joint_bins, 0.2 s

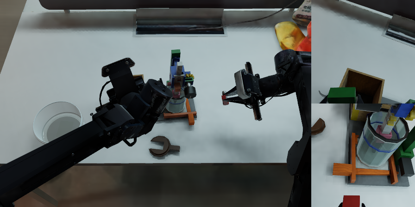R joints -5 130 123 -84 -56 -108, 450 -190 148, 2 82 -57, 97 11 19, 12. L joints -45 99 89 -35 -58 -51, 410 106 258, 85 33 -41, 43 -89 17, 18. Camera -4 -5 852, 51 4 -86, 6 -100 0

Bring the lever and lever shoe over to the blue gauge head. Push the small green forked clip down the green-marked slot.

129 132 130 131 108 126 0 115 136 128 149 114 145 0
